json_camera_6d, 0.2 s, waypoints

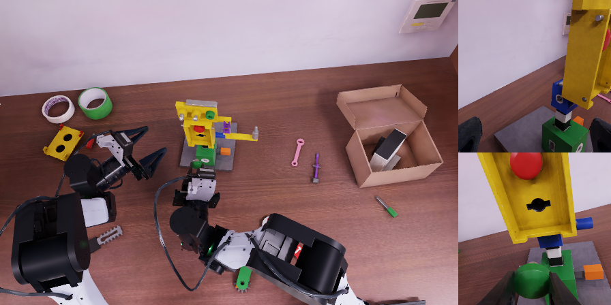R -79 39 852, -3 -85 53, 97 9 21, 25. L -187 -29 865, 76 -60 26, 65 66 -37, 76. Camera 919, -2 -47 -88
{"right": {"position": [-0.079, 0.039, 0.852], "rotation": [0.224, -0.520, -0.824, 0.974, 0.093, 0.206], "gripper": 0.025}, "left": {"position": [-0.187, -0.029, 0.865], "rotation": [-0.047, -0.452, -0.891, 0.653, 0.661, -0.369], "gripper": 0.076}}

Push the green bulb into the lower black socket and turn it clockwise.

{"right": {"position": [-0.074, 0.012, 0.841], "rotation": [0.454, -0.362, -0.814, 0.885, 0.288, 0.365], "gripper": 0.000}, "left": {"position": [-0.187, -0.029, 0.865], "rotation": [-0.046, -0.452, -0.891, 0.654, 0.661, -0.369], "gripper": 0.077}}
